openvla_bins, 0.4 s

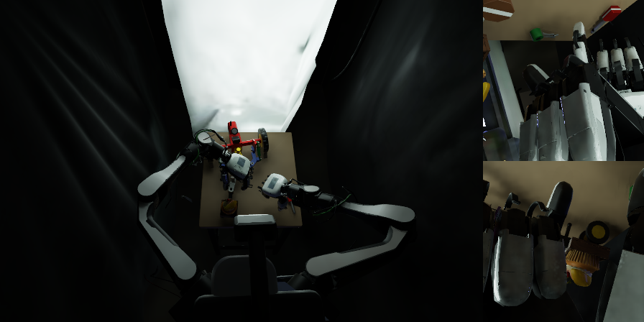R 136 170 1186, -38 78 50, 66 61 -44, 54, tips 48 110 63, 49 31 71, 27 74 -2, 39 71 -18, 48 69 -36. L -22 112 1153, -4 97 26, 100 4 0, 45, tips 32 -114 65, 36 -35 74, 25 -74 9, 40 -72 -4, 57 -69 -15. Camera 1163, 1 -49 -87

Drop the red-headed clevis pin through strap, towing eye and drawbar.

147 122 129 157 113 84 118 128 125 128 128 130 127 128 128 128 128 128 128 128 128 128 128 128 128 128 128 128 108 128 128 128 128 128 128 128 128 128 128 128 128 128 128 128
